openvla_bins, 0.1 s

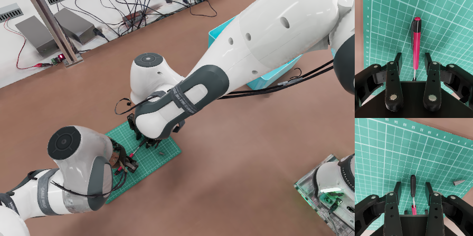R -120 83 803, -15 64 75, 77 55 -32, 43. L -166 140 772, 15 26 95, -82 -50 27, 40. Camera 764, 0 -47 -88

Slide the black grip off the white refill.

130 128 126 131 124 128 89 127 126 127 127 128 131 90
